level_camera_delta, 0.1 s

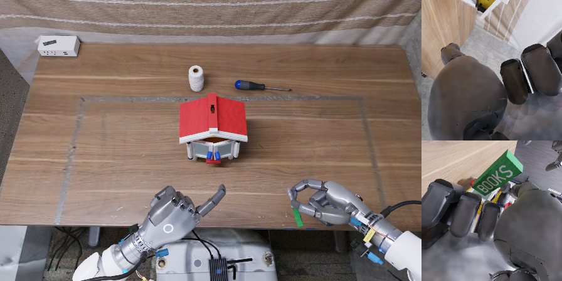R 185 735 198, -98 18 0, -12 -62 -78, 6, tips -32 -157 228, -27 -168 227, -14 -149 134, 6 -152 126, 27 -156 120. L -15 745 209, 43 49 76, 45 -84 29, 88, tips -55 120 235, -58 220 232, -9 137 133, 10 139 129, 36 142 126. Camera 1037, 0 90 43, 100 0 0

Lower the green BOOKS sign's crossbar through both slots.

R478476500489494505494i500500500 L500500500500500500503t500500500i500499500m500500500l500500500
